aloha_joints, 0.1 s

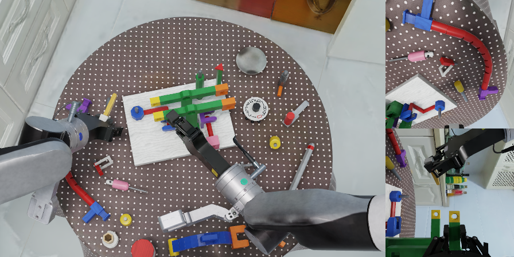R joints 78 31 -132 -102 4 30 -52, 445 47 159, 70 71 -1, 0 1 100, 18. L joints -93 57 115 -112 64 -26 -39, 450 186 114, 47 -17 -87, 34 94 1, 16. Camera 123 -6 1075, 32 2 -95, 6 -100 0
[-1.627, 0.995, 2.008, -1.957, 1.118, -0.455, -0.678, 0.23, 1.355, 0.538, -2.306, -1.772, 0.065, 0.532, -0.907, 0.26]

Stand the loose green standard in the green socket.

[-1.627, 0.995, 2.008, -1.957, 1.118, -0.455, -0.678, 0.00, 1.351, 0.538, -2.302, -1.773, 0.065, 0.530, -0.908, 0.00]
